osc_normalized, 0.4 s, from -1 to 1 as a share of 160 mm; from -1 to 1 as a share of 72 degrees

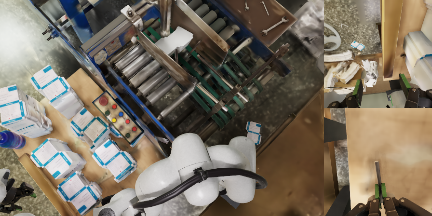R 273 175 37, 0 1 -100, 100 9 0, 6. L 592 398 189, -42 2 -91, -6 -100 1, 73. Camera 202 -57 1468, 17 -20 -97, -75 -66 0

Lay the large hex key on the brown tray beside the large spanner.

[-0.196, -0.463, 0.565, 0.001, -0.002, -0.008, 0.99, 0.000, 0.000, 0.000, 0.000, 0.000, 0.000, -0.65]
